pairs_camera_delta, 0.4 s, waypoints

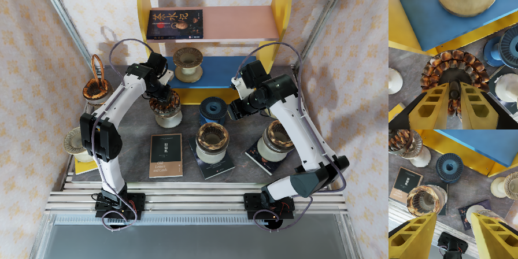R 172 -70 798, -15 14 98, 90 -38 19, 56. L -132 -145 950, 16 14 98, 92 33 -20, 15. Camera 949, -1 -48 -87

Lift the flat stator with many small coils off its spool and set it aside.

R: position x=+0 y=+0 z=+0 grip=+1 | L: position x=-127 y=+61 z=-18 rotation rx=-0.8 ry=-7.5 rz=-13.4 grip=-15
